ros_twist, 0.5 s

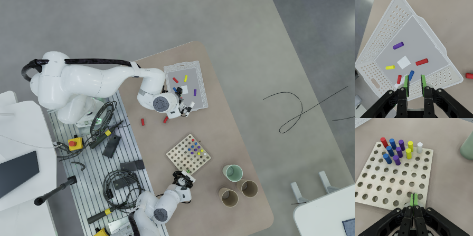R 421 -151 30, 55 34 -76, 53 -85 0, 0. L 517 262 94, 32 19 -93, -69 -63 -36, 29. Camera 406 -19 1437, 5 13 -99, 94 -35 0

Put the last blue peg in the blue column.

right_twist: {linear: {x: 0.000, y: 0.000, z: 0.000}, angular: {x: 0.00, y: 0.00, z: 0.00}}
right_gripper: {position: 0.000}
left_twist: {linear: {x: 0.017, y: 0.070, z: -0.065}, angular: {x: 0.16, y: 0.49, z: -0.08}}
left_gripper: {position: 0.028}
